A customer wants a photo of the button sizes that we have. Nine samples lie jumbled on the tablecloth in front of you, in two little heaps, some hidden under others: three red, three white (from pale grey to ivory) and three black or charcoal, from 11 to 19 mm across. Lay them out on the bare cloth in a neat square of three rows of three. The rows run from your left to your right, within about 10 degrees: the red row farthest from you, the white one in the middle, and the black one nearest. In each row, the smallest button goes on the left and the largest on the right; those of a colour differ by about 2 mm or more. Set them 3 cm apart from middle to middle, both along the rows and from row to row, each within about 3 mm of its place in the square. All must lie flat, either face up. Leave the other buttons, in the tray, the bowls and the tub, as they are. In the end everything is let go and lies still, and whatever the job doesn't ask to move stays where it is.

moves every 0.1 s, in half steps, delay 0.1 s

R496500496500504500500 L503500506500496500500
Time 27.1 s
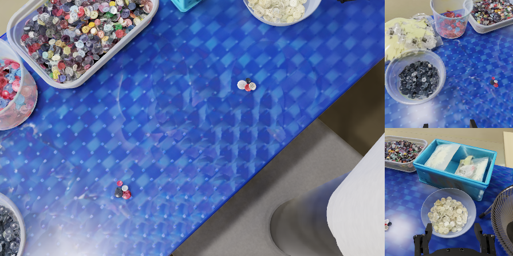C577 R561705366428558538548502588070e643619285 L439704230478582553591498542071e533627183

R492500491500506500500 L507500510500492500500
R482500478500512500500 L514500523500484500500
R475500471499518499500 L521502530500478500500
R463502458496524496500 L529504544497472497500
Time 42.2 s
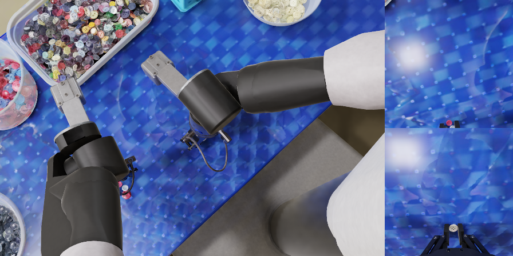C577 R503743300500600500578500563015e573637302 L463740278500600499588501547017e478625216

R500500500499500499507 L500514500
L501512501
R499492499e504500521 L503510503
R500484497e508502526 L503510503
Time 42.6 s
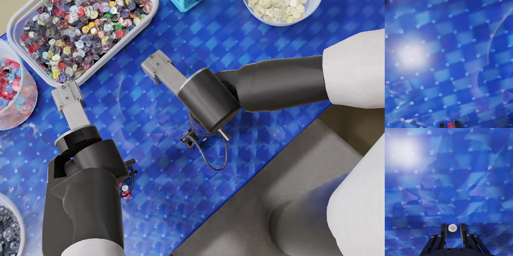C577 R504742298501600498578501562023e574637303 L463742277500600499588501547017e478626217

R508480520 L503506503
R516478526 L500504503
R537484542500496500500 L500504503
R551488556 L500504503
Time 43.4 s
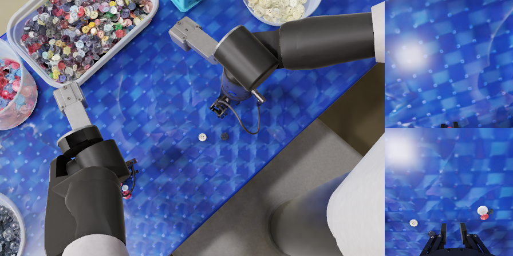C577 R517737316500600500575500566023e590639316 L464744278500600499588500547011e478626218

R547508549
R533510535
R515506516 L500494497
R507502507 L500486497
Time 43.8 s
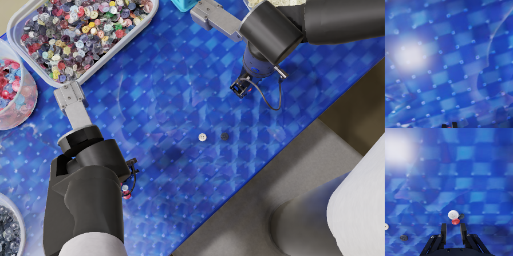C577 R526739325501600500574500567023e597638321 L463743278500600499588501547009e478625218

L514476509500490500500
L525472520500480500500
L552472539501460499500
L570474555503446497500
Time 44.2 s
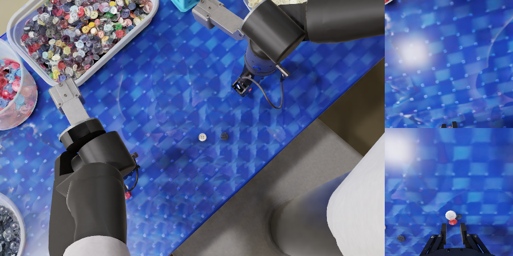C577 R526739325501600500574500567023e597638321 L466738280498600497580503560009e482628218

L589486567504438496500
L592496570503432497500
L592512564503434497500
L585524560502438496500
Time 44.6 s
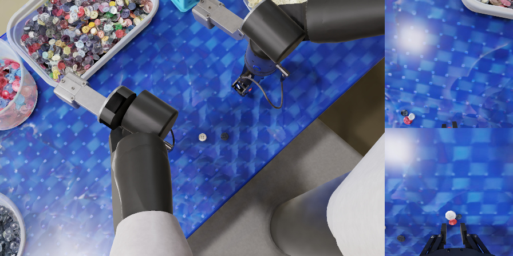C577 R526739325501600500574500567023e597638321 L482737293498600499544501590009e495634224

L564528541502456496500
L546526531500470497500
L522520512499484499500
L511514509
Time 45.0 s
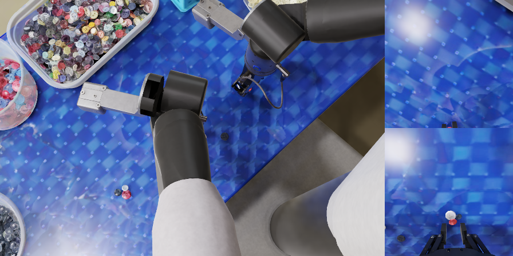C577 R526739325501600500574500567023e597638321 L491742298500600499522501598009e503637232

L500504506
L500500506
L500498506
L500498506
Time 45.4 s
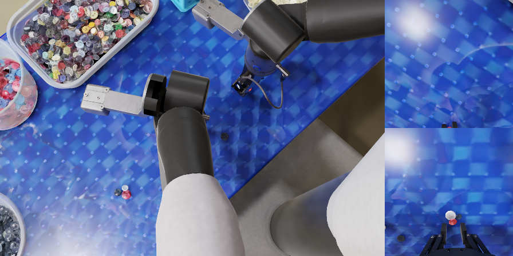C577 R526739325501600500574500567023e597638321 L491743299501600498521501598009e504637233

L500496506
L500496506
L501498504
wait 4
L501498501
L503498503
hold
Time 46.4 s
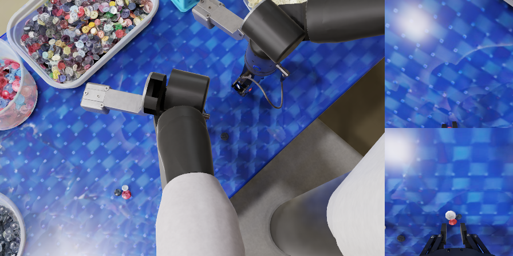C577 R526739325501600500574500567023e597638321 L491743299500600499521501598009e504637234

hold
hold
hold
R500506500 L499500499500500500506
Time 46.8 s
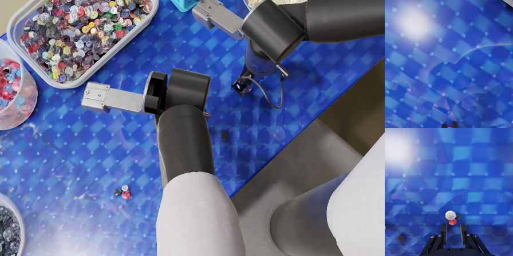C577 R526739325501600500574500567023e597638321 L491743300501600499521501598009e504637234

R501512499 L499500499500500500506
R503514497
R500512497
R499510499 L500494500
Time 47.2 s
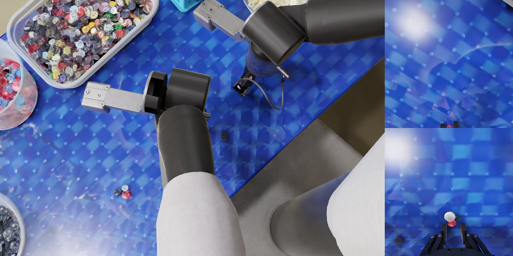C577 R526741324501600500574500568023e597638321 L491743300501600499521501598014e504637233

R499510499 L500486500
R499508499 L489482488500498500500e481498477
R499506499 L478480474500494500500e475498466
R499504499 L449484452500490503508
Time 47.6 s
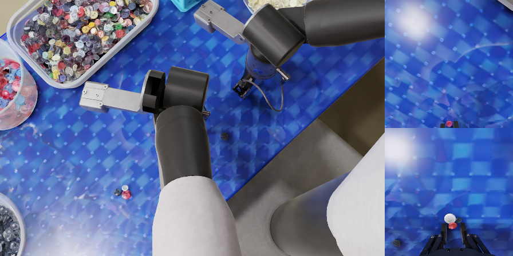C577 R526743324501600500574500568023e596638321 L490740299501600499519501598014e502636231

L436488442500484500508
R499504499 L422494422499480501505
R499506499 L418496421500478500500
R499504499500498500486 L422502422500480500500
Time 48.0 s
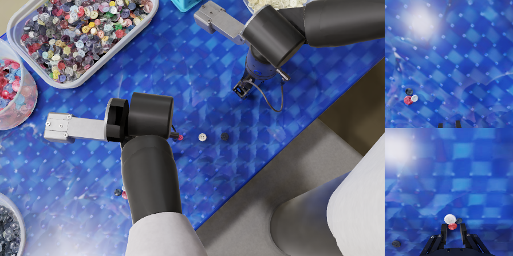C577 R526743324500600500574500568022e596638321 L477737287501600499508501600021e497635221

R501504499500498500486 L425504428500480500500
R501502499500500500491 L446508447500486500500
L461512462499490501500e500498489
R503492500 L485508481e506502497
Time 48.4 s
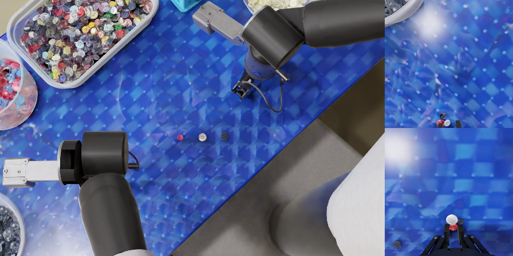C577 R526743324500600500573500568013e596638321 L463738274500600499496501600021e493634213

R503484500 L497504491
R487476490 L504502499
R475474483
R448472464499502501490
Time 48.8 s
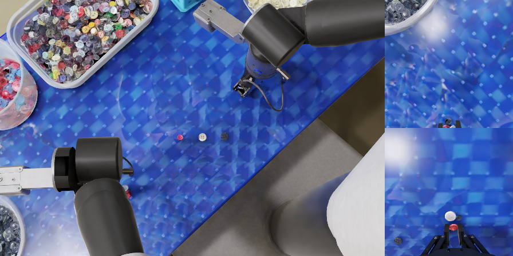C577 R525740323501600500574499568013e595638319 L463739273500600499495501600021e494634213

R432472452499504501490
R415480440500506503504
R412492437499506501500
R416506439499504501490
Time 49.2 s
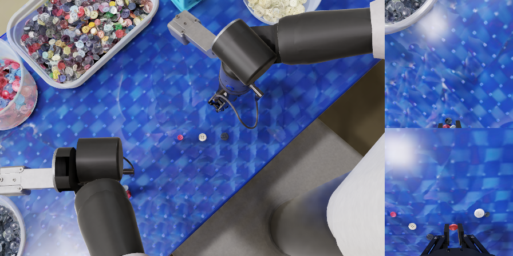C577 R513737314501600500576499565013e587639315 L463739273500600499495501600021e494634213

R422516447500504500490
R443522461500504500504
R457522472
R479518490500500500490
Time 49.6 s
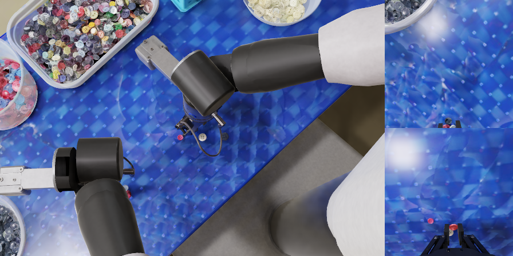C577 R500740305501600500578500563013e571636309 L463739273500600499495501600021e494634213

R490510496
R496504501501500501504e490494513
Re495496513
R498498507503498500490
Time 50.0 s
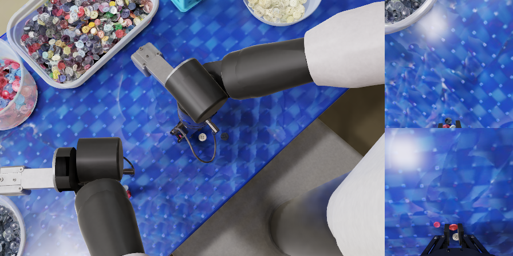C577 R499743303500600499578500562013e567635309 L463739273500600499495501600021e494634213

R494498503
R494498500500500500504
hold
R500500500500500500490
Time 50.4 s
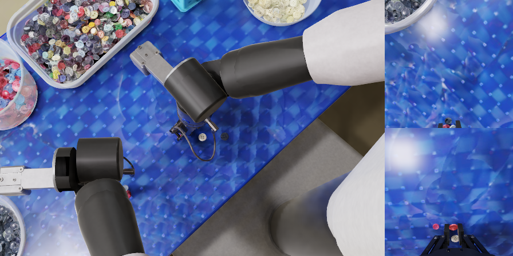C577 R498742304500600500578500563013e567635310 L463739273500600499495501600021e494634213

hold
R500500500500500500504
hold
R499500501500500500490
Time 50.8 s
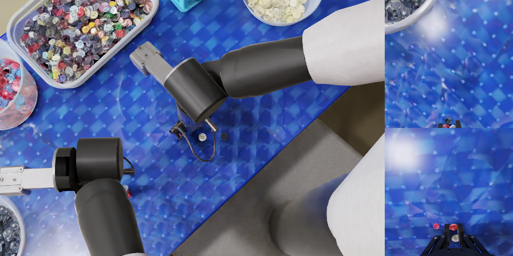C577 R498742304501600500578500563013e567634310 L463739273500600499495501600021e494634213

R497500503
R499500501500500500504
hold
R499500499500500500490
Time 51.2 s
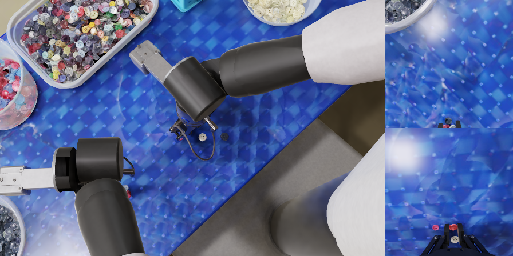C577 R498742305501600500578499563013e566634310 L463739273500600499495501600021e494634213

hold
R499500499500500500504
hold
R500500500500500500490
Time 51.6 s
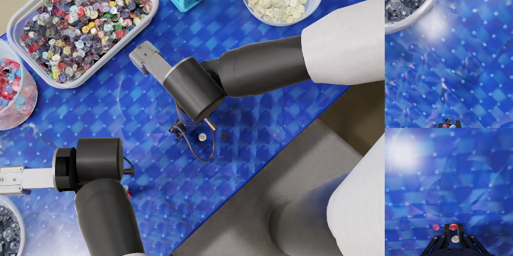C577 R498742304501600500578499563013e566634310 L463739273500600499495501600021e494634213

R500500500500500500514 L500506500
R500500500500500500510 L500514500
R500500500500500500507 L500516497
L499512499
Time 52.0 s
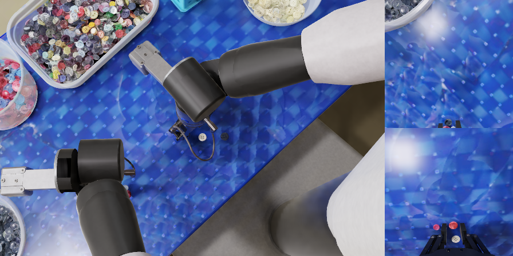C577 R498742304501600500578499563022e566634310 L464741273501600499495501600021e494634213

R500492500 L497510500
R500486500e508500520 L497508500
R506482503500506500500e515502524 L499506499
R510480519503510500500 L499504499
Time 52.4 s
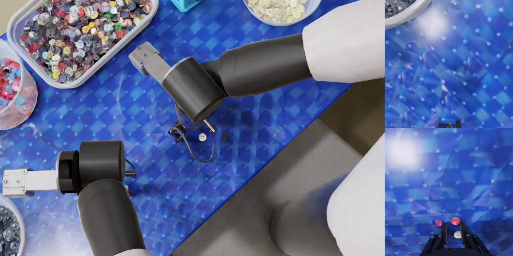C577 R498741303501600499579500562022e568635311 L464743273501600499495501600021e494634214

R515486522501526501495 L499504499
R525494520500538500495 L499504501
R536498526499550499500 L499504501500500500496
R539496529499558499500 L499504499
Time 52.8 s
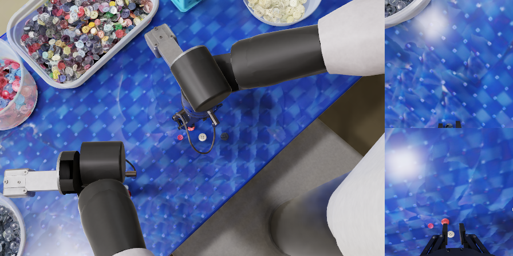C577 R502738308500600500592500539018e574637313 L463743273501600499495501600020e494634215

R545498535499566499500 L500504497500500500488
R547498535499572501500e551510504 L499504496499500499490
R552500539500574500500e551508504 L499502496500500500494
R554500545501574499500
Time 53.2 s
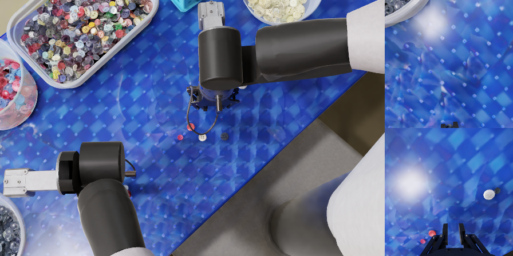C577 R509737315500600500600500496018e582639312 L463744273501600500495500600012e494634215

R550500538499574499500 L500494497
R550502535497572500500 L500486497
R546504533497568500500 L511476506499502501490
R543506533499564499500e528502495 L524472513
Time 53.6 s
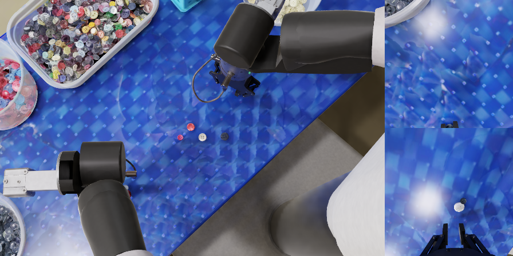C577 R518737323500600500584500446018e590640309 L464742273501600499495501600012e494634214

R535506528500554500500e521500502 L553472527501506499490
R531504529501544499500 L576474536501508499490
R524506519500530500500 L597486549501510499490
R514506512500520500500 L608496555501512499490
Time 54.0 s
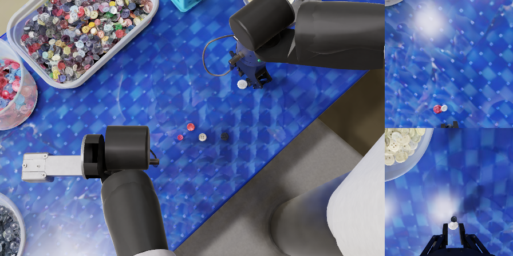C577 R525738330500600500558500418018e594640308 L477737280500600499500501600012e499636214

R507502502500510500500 L613500555500512497490
Re507498521 L613500555500512497490
Re508498528 L602510549500510500490
R501500510 L593522542500508500490e547508543
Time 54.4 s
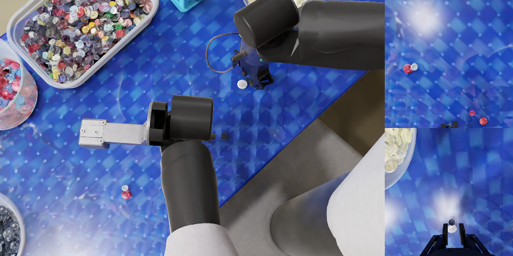C577 R526739329500600499554499416018e594640308 L498737290500600499507501600012e507638220

R498498507 L567526530499506499490
L549526522500504497490
L520520509
Re504498521 L504512504
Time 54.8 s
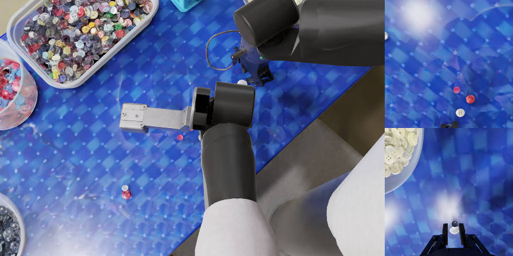C577 R525739330500600500554500416018e595640310 L508742294501600499510501599012e512639226

Re504498521 L496506501
R500500508 L497502503e490498504
L497500503e489498503
L494498503
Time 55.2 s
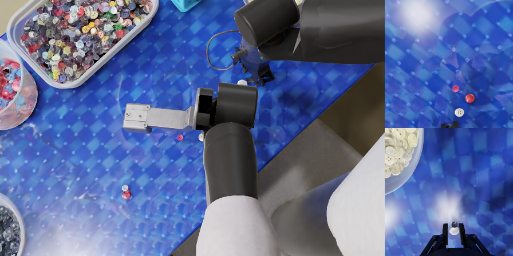C577 R525739330500600500554500416018e595640312 L509743295501600499511501599012e512639227

L494500500
hold
hold
hold
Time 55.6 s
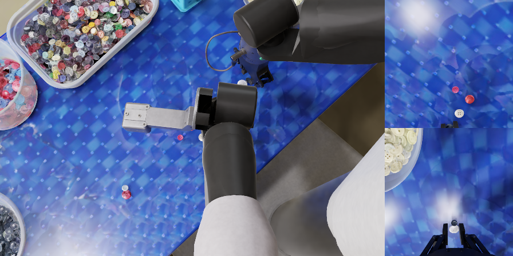C577 R525739329500600500554500416018e595640312 L508743295501600499511501599012e512639227

hold
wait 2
R501506499 L500500500500500500514
R501512499 L500500500500500500506
R500514497
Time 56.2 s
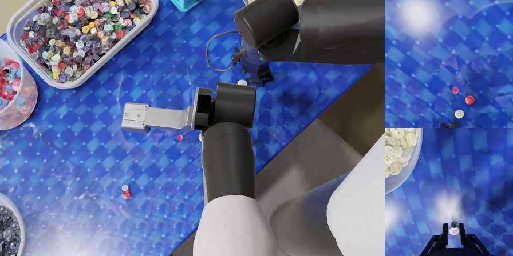C577 R526740330500600500554500416018e595640312 L508743295501600499511501599017e511639227

R497514494
R499510496 L500492500
R499508496e497498511 L500486500e482498495
R497506497e498498513 L490480496500510500500e469496488
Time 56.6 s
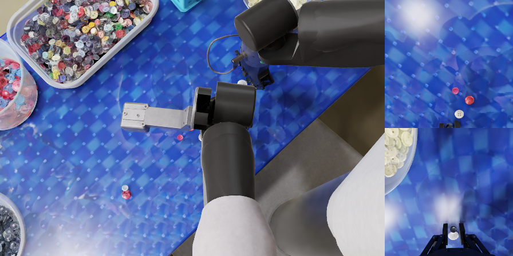C577 R525742329500600499554499416018e594640312 L509742295502600499510500600018e509639226

R500504503 L472478491500520503500
R500504500 L447482479500536503500
L430488470500550500500
R499504499499500501495 L407490461501560501500
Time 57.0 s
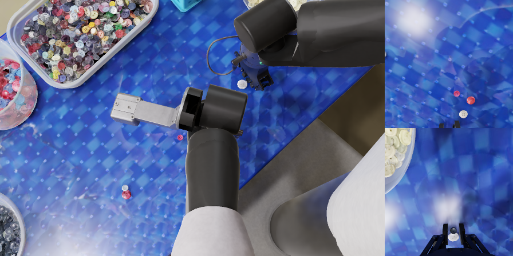C577 R526743329500600500554500416018e594639313 L500739291501600499534501594018e500636221

R497504497499500501495 L396490458500566503500
R499502499500500500490 L392494454498570504500
R499502499500498500493 L392496457500570503500
Re500498511 L400500457500562503500
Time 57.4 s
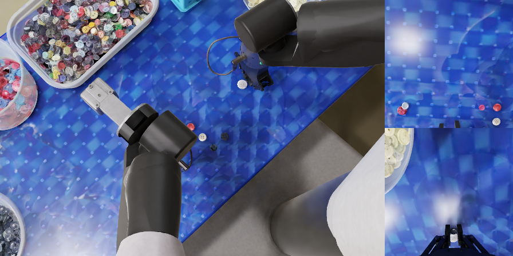C577 R526744329500600500554500416010e594639314 L481738283501600500575499566018e485630216

Re501498513 L407502458498556504500e442460489
R501492501 L434504469497540503500e462470498
R503484500 L455506479499524501500
R493476487500494500500 L478504491499514501500
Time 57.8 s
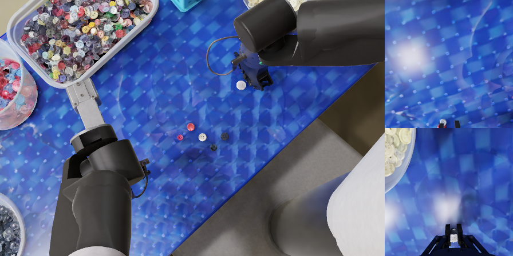C577 R526743329500600500554500416010e594639315 L468739277500600500591500542018e476624214

R486474474500486500500 L489502494
R470472451499474501500
R460472436499464501500
R448480417499452501500
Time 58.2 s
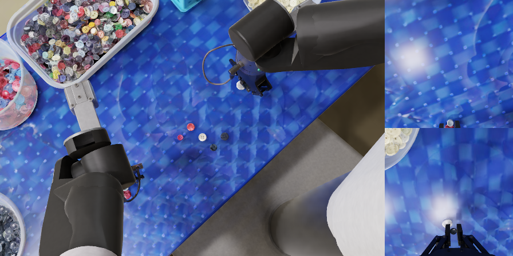C577 R523738323501600500564499424010e593639316 L466739276499600499592501539018e475623214

R441490404499448501500
R441498401499446501500
R443498403499446501500
R449510413500452500500
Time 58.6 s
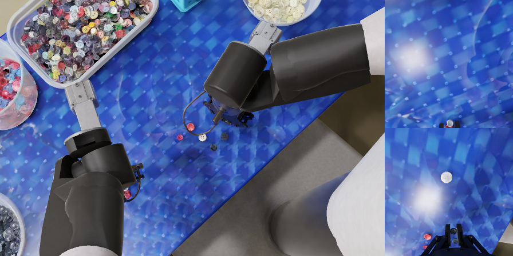C577 R511736303500600500590500456010e583638313 L466739276499600499592501539018e474622215

R454522420500458500500e427486482 Le490492504
R467526443500470500500e439486486 Le490492504
R477524467501478501500 L496498498
R490520484500490500500
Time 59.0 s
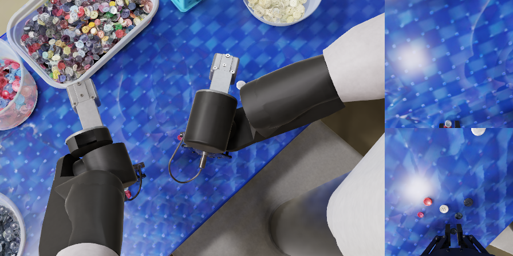C577 R504741291500600500597500478010e572637310 L466739276499600499592501538018e474622215

R499514493
R500506500
hold
hold
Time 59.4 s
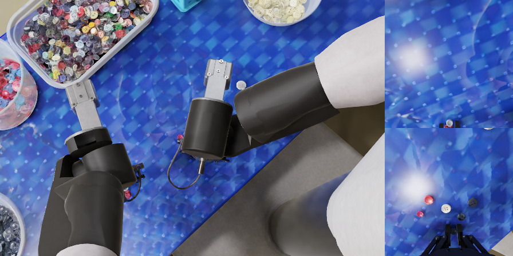C577 R504743290500600500598500479010e570636308 L466739276499600499592501538018e474622215

hold
hold
hold
hold
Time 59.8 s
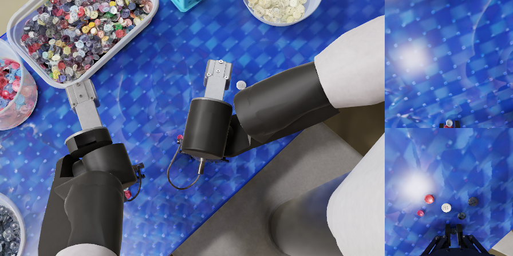C577 R504743290500600499598500479010e570636308 L466739276499600499592501538018e473622215

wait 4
R499500501
R497500503
hold
hold
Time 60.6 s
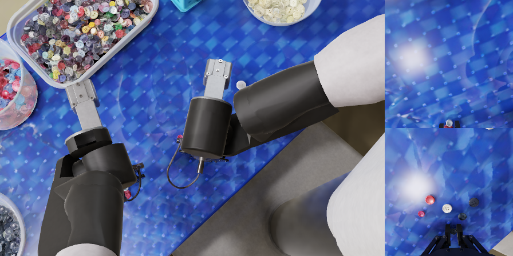C577 R503743291500600500598500479010e570636308 L466739276499600499592501538018e473622215

hold
hold
R500500497
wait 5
R499500499500500500506 L500506500
R499500499500500500506 L500514500
L500516500
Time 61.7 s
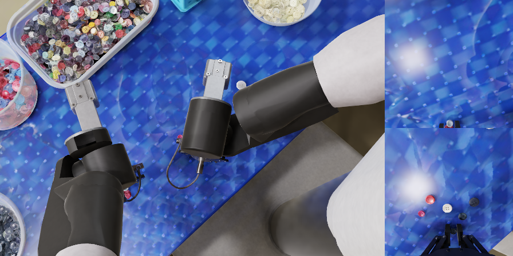C577 R503743290500600499598500479012e570636308 L466740276499600499592501539018e474622215

L503514500
R500494500 L501512501
R500486500e500498520 L503510500
R508478517500494500500e510498540 L503508500
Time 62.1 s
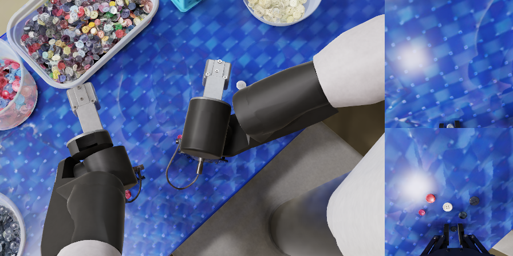C577 R503742289500600498598499478014e571636311 L466742276499600499592501539018e474623217

R513476540503488500500 L501506501
R528482567503480500510 L501504501
R539486584501472501510 L501504501
R552492609503468500507 L501504501501500499495
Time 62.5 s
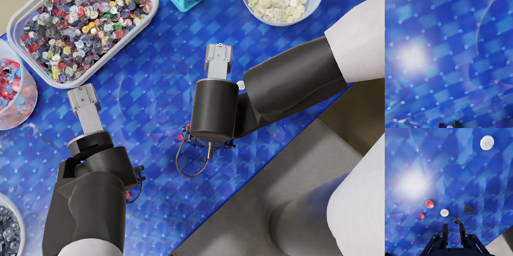C577 R508738300500600499600500492022e576635321 L466743276499600499592501539018e474623217

R554494614501466499500 L503504500501500499495
R552498609501468499500 L501504499500500500491
R547502604503470500500 L501504499499500501493
R535506577503478500500
